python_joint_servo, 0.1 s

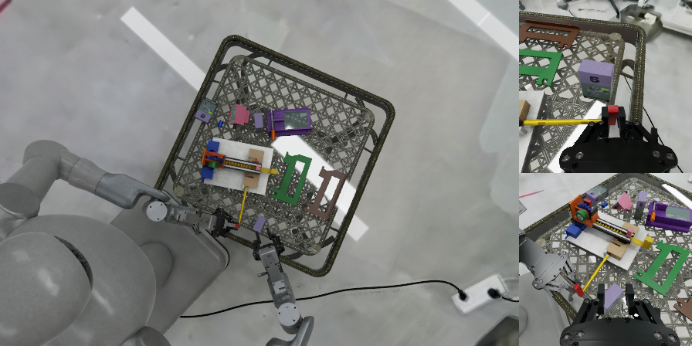R joints 5 89 -31 -107 58 -1 38, 388 -233 182, 39 76 -52, 90 -44 2, 25. L joints -24 25 76 -104 -36 21 16, 341 -149 69, 51 -75 -42, -83 -56 0, 11. Camera 414 -191 1491, 7 7 -99, 71 -70 0
right.servo_j([0.089, 1.545, -0.546, -1.865, 1.016, -0.024, 0.670])
right.gripper.move(0.025)
left.servo_j([-0.415, 0.431, 1.325, -1.819, -0.628, 0.371, 0.278])
left.gripper.move(0.011)

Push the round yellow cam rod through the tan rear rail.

right.gripper.move(0.024)
left.servo_j([-0.420, 0.437, 1.321, -1.814, -0.631, 0.367, 0.269])
left.gripper.move(0.000)
